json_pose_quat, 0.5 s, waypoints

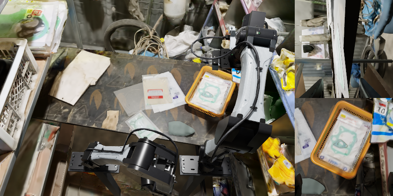R 281 -280 311, 47 -2 -88, -1 -100 2, 98. L 96 19 7, 99 9 -14, -14 -3 -99, 40. Camera -255 -11 883, 56 3 -83, 4 -100 -1
{"right": {"position": [0.281, -0.280, 0.311], "rotation": [0.009, 0.971, -0.004, 0.240], "gripper": 0.098}, "left": {"position": [0.096, 0.019, 0.007], "rotation": [0.481, -0.563, 0.505, -0.443], "gripper": 0.040}}

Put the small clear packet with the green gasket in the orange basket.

{"right": {"position": [0.281, -0.280, 0.312]}, "left": {"position": [0.100, 0.024, 0.052], "rotation": [0.488, -0.546, 0.515, -0.446], "gripper": 0.000}}
